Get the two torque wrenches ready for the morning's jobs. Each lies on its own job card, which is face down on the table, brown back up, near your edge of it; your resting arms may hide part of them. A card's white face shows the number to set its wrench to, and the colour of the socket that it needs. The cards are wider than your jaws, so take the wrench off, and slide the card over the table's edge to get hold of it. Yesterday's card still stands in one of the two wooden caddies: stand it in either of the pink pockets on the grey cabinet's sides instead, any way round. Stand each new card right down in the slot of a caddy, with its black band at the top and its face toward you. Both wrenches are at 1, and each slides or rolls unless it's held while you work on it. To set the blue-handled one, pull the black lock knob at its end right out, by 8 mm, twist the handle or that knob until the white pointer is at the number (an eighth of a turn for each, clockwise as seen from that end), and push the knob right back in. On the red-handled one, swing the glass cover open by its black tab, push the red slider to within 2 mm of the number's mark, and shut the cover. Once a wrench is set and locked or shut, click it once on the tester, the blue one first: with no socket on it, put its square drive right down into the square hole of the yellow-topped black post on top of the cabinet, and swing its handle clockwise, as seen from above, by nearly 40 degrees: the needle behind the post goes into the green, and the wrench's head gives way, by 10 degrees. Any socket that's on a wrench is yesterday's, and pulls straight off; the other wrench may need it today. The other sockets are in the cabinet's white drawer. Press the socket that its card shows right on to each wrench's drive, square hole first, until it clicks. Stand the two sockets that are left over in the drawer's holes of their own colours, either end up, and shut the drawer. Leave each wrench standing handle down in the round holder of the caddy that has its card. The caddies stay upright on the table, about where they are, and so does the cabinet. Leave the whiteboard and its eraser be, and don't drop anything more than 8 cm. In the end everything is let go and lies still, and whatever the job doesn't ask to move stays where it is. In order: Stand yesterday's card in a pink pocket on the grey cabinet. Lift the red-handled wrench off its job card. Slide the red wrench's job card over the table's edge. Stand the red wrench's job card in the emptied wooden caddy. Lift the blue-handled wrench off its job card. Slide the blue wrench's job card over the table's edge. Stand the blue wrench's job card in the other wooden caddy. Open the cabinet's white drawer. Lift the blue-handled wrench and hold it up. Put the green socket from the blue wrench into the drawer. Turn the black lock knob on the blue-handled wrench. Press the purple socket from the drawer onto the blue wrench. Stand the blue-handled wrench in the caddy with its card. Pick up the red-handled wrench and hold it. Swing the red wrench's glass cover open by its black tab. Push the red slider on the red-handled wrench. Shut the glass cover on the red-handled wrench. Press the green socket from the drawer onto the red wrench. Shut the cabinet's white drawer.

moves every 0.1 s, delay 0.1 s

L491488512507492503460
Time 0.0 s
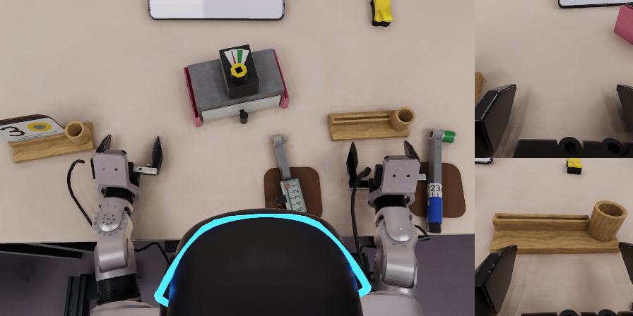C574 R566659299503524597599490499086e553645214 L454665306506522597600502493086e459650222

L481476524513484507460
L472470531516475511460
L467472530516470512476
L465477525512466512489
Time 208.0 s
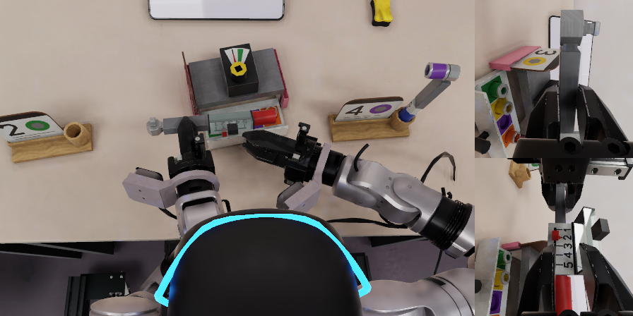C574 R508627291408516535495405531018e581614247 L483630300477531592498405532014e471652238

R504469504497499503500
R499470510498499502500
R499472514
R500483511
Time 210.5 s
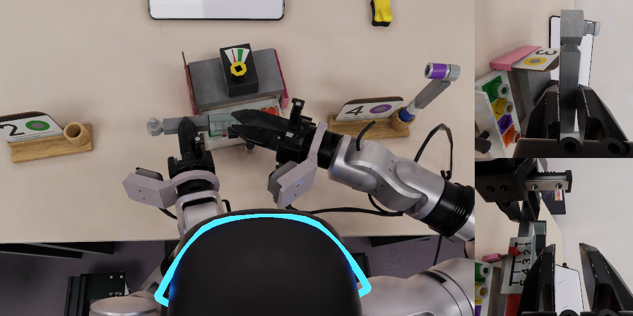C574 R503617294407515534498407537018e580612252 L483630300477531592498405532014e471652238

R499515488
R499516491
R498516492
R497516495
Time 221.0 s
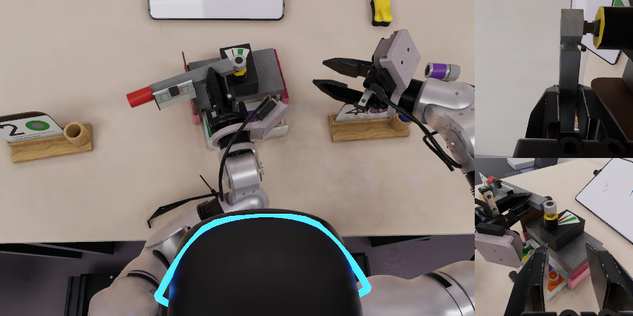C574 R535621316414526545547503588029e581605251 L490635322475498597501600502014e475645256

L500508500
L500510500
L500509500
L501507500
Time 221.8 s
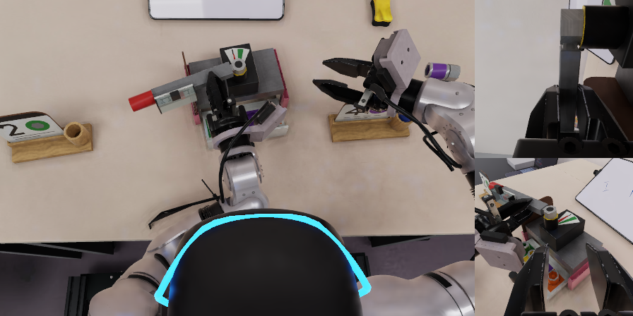C574 R535621316414526545547503588029e581605251 L490637322474497597501600504014e476645254

L500504500
L500504500
L500504500
L500504500
L500503500
L500503500
L500503500
L500502500
L500500500
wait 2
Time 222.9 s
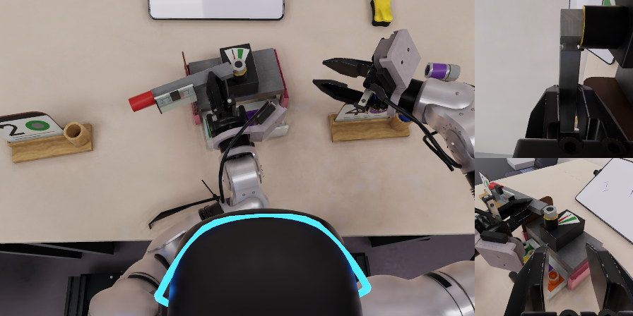C574 R535621316414526545547503588029e581605251 L490637322474496597501600504014e476645254

hold
hold
L500501502500506500490
L499501505500511500490
L501500506500516499490
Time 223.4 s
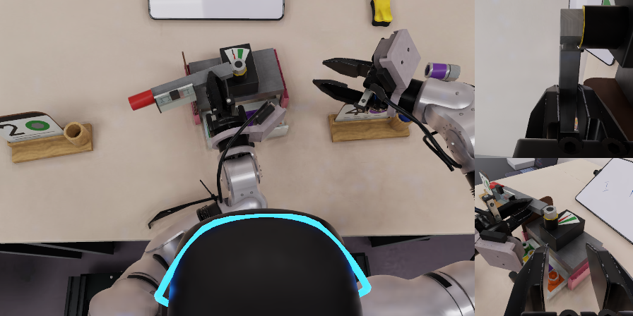C574 R535621316414526545547503588029e581605251 L490637322478496597501600504014e474646254

L500501507499516499490
L501501507499517499490
L501501507499516499490
L502501507499516499490
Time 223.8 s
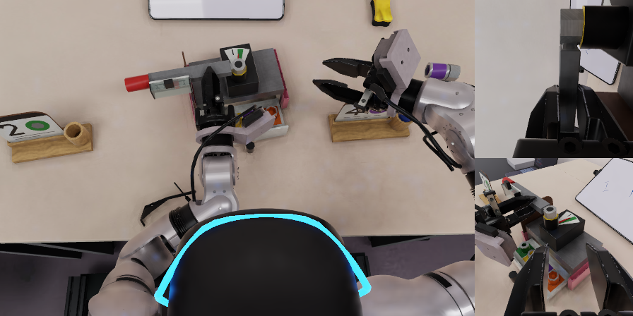C574 R535621316414526545547503588029e581605251 L489637325497496600502600504014e465646253

L502501508499516499490
L502501508499517499490
L502501508498517499490
L503501508498517499490
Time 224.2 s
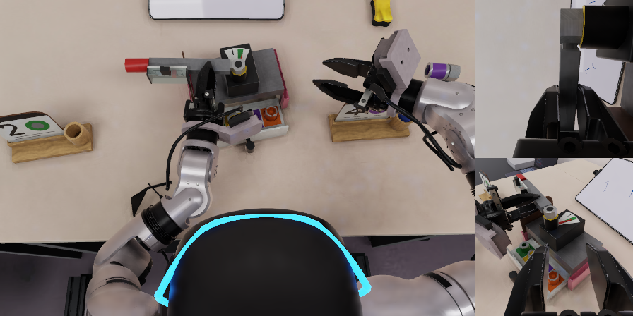C574 R535621316414526545547503588029e581605251 L489637327516495599503600504014e456644252

L503501508498517499490
L503501506498511500490
L502501504498505500490
L501502503
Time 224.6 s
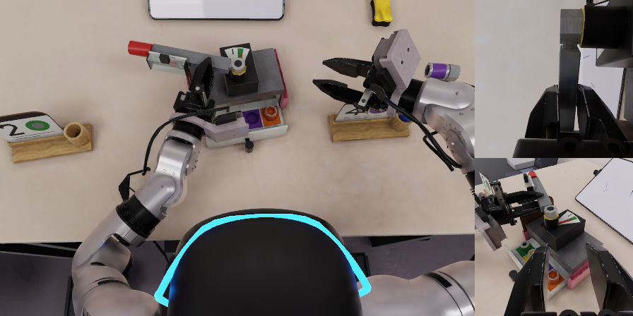C574 R535621316414526545547503588029e581605251 L489637329531495595503600504014e450641252

L501501503
L501502503
L501501503
L501502503
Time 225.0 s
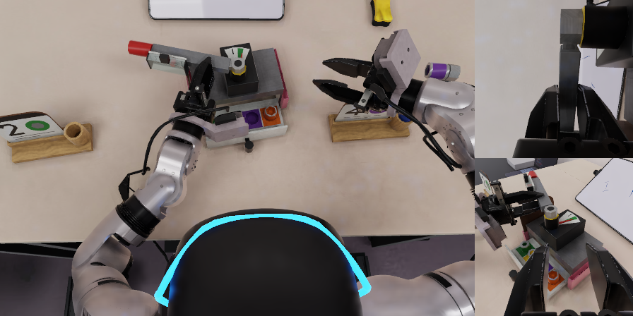C574 R535621316414526545547503588029e581605251 L489637329531495595503600504014e451641252

L501502503
L500501500498493500490
L499502497498486500490
L497501495499480501490
L497501492499479501490
L497501491499479502490
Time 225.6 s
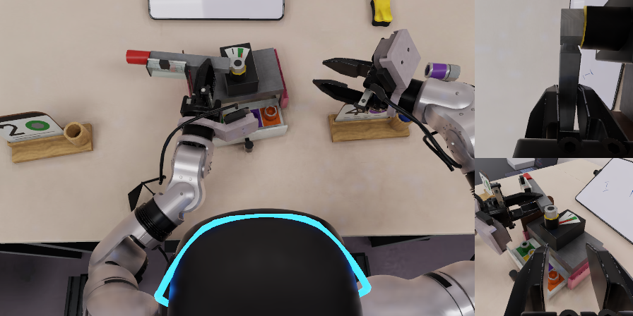C574 R535621316414526545547503588029e581605251 L489638328515496599505600503014e457644252

L498500491500479502490
L498500491500479502490
L499500491500479502490
L499493494500486502490
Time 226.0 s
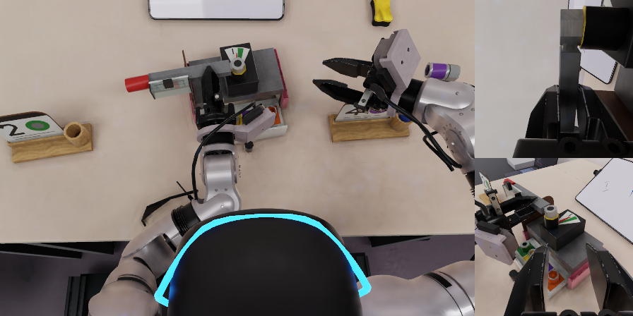C574 R535621316414526545547503588029e581605251 L489638324489498599504600503014e467646254

L499486497501493503490
L500476498
L499467499503499501490
L501469498505500500490
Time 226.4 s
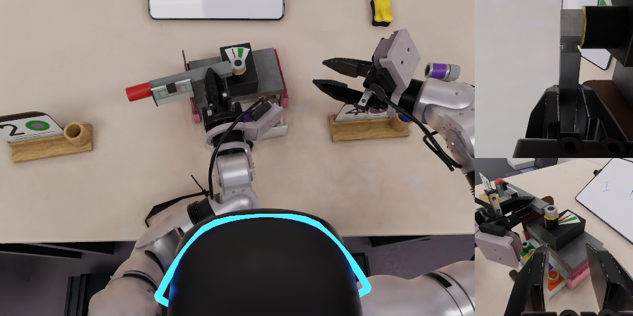C574 R535621316414526545547503588029e581605251 L490637323481504598501600496014e472645256

L501473498508500500490
L501482499507501499490
L501485500506500500490
L500485500506500500490
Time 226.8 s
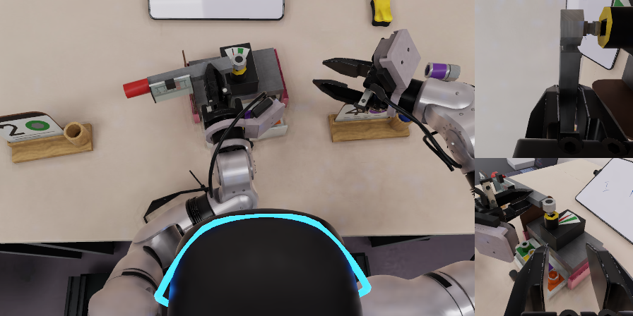C574 R535621316414526545547503588029e581605251 L490633323481503598502600497014e471643258

L500486501506500500490
L500489501505500500490
L500492500504500500490
L499496500
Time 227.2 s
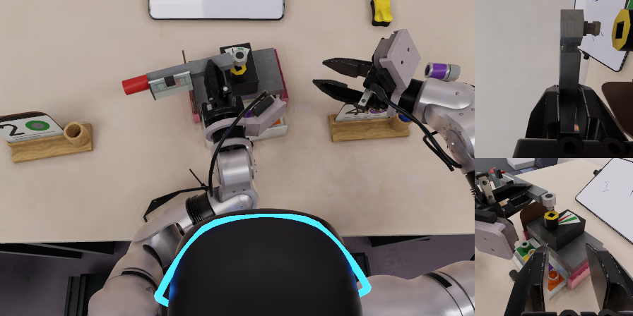C574 R535621316414526545547503588029e581605251 L490630323482499598501600501014e471643258

L499498500
hold
hold
hold
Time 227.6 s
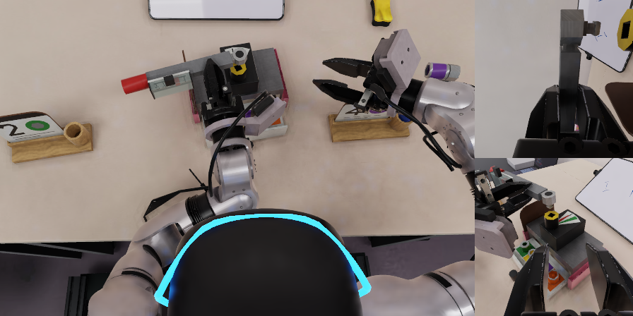C574 R535621316414526545547503588029e581605251 L490630323482498598501600503014e471643258

hold
L493498503501503492490
L486495507502506485490
R489517499497500492500 L480497507502510477490
R479535499494501483500 L480499505503512474490
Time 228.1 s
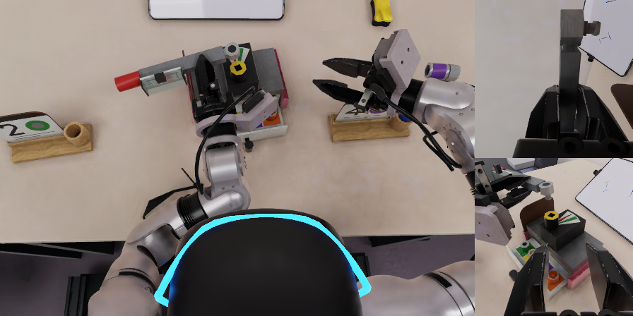C574 R535621316415527545547503588029e581606252 L486628324485496599512599506014e468644257

R466553496492502477500 L482499500504515469490
R460562494491504475500 L482497496505515465490
R455556492493505480500 L484495491505516462490
R455548491496507484500 L486493489506516460490
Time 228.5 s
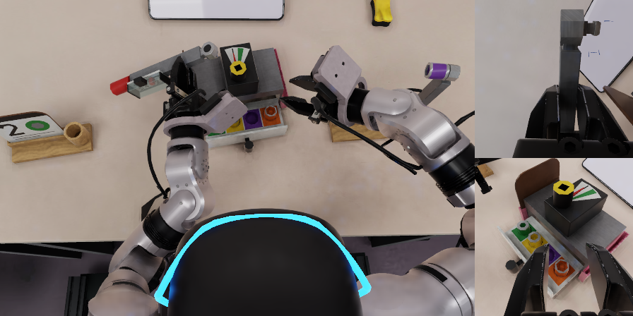C574 R522635315425549544550498587029e577609259 L479630324498496600548587505014e462647249

R457535492499509492500 L487492486506516460490
R456525493501511497500 L488492484505515459490
R463517497502515500500 L488492482504515459490
R470514499501518501500 L488493481503515459490
